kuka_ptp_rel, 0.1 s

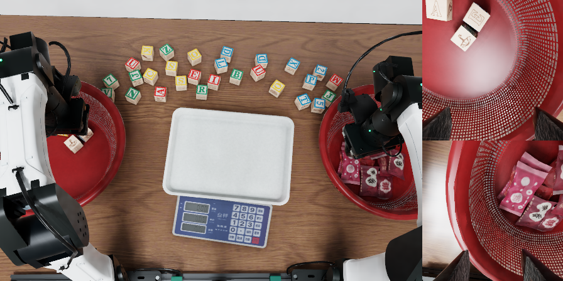R joints -4 94 86 -83 1 -20, 281 -279 185, -2 -3 -100, 25 -97 2, 39. L joints 16 104 98 -85 0 16, 320 343 185, -1 0 -100, 0 -100 0, 62. Camera 27 70 913, 35 -4 -94, -1 -100 4

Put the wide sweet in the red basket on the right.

R: PTP_REL {A1 0.01, A2 0.04, A3 0.01, A4 -0.05, A5 -0.04, A6 -0.01}
R: GRIP(40.4)
L: GRIP(62.1)
